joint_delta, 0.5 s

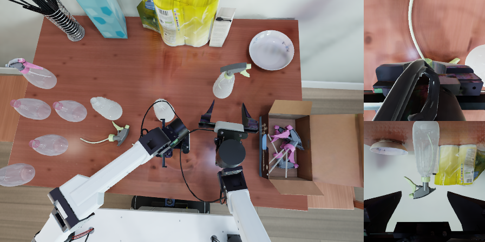R joints 10 96 43 40 16 2, 467 -251 170, 97 -7 -23, 8 100 0, 87. L joints -49 146 129 -73 -7 40, 349 -36 15, 9 9 -99, 99 6 9, 28. Camera 310 -146 713, 18 7 -98, 6 -100 -6

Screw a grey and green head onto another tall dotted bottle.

R500500500498502501501 L497490550446498496472
